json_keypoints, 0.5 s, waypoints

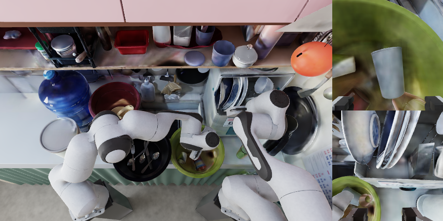R 330 -389 409, 32 5 -95, 6 -100 -3, 36. L 279 -204 146, 30 6 -95, 83 -50 23, 77. Camera -135 -12 1233, 51 0 -86, 0 -100 0
{"right": {"points": [291.9, -395.5, 523.0, 328.4, -361.5, 410.4, 331.5, -417.4, 408.4]}, "left": {"points": [243.1, -211.5, 260.5, 319.0, -228.6, 157.1, 238.4, -180.0, 135.1]}}

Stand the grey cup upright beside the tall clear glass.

{"right": {"points": [293.7, -394.0, 518.0, 324.0, -362.9, 402.6, 329.0, -420.1, 402.7]}, "left": {"points": [236.4, -237.1, 243.8, 315.6, -249.6, 142.1, 231.8, -205.2, 118.3]}}
